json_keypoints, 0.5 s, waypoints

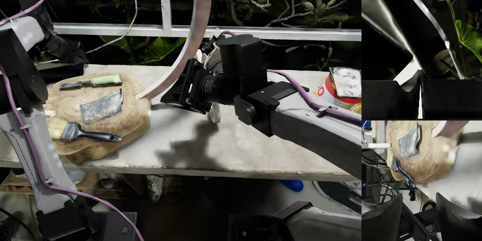R 280 33 171, 45 76 -47, 19 -59 -78, 45. L 551 376 32, 51 2 -86, 81 -35 47, 0. Camera -9 0 586, 49 2 -87, 2 -100 -1
{"right": {"points": [226.3, -58.9, 227.1, 273.5, 52.0, 196.5, 286.0, 13.2, 145.2]}, "left": {"points": [489.7, 373.6, 135.4, 558.9, 372.7, 36.8, 542.7, 379.8, 27.4]}}

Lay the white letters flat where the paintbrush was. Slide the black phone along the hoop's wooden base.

{"right": {"points": [258.9, -143.6, 256.0, 343.6, -55.1, 233.8, 321.7, -73.8, 174.2]}, "left": {"points": [491.4, 371.6, 136.1, 561.9, 369.8, 38.4, 545.9, 376.9, 28.8]}}
